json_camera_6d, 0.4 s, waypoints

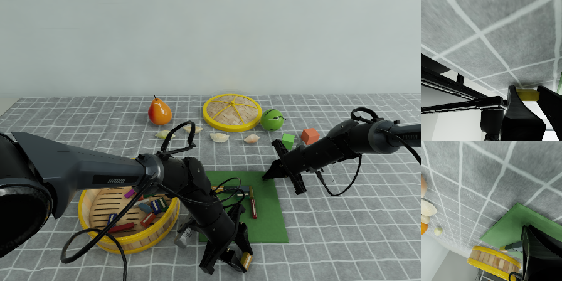R 152 100 610, -60 52 61, 31 85 -42, 0. L 63 240 465, 53 79 31, 50 -59 64, 31. Camera 507, 0 -73 -68
{"right": {"position": [0.152, 0.100, 0.610], "rotation": [0.734, 0.067, 0.676, 0.310, 0.853, -0.421], "gripper": 0.000}, "left": {"position": [0.063, 0.240, 0.465], "rotation": [-0.683, 0.184, 0.707, 0.502, -0.585, 0.637], "gripper": 0.031}}

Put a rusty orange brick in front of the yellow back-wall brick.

{"right": {"position": [0.152, 0.100, 0.610], "rotation": [0.734, 0.066, 0.676, 0.311, 0.852, -0.421], "gripper": 0.000}, "left": {"position": [0.064, 0.239, 0.465], "rotation": [-0.683, 0.188, 0.706, 0.498, -0.587, 0.638], "gripper": 0.041}}
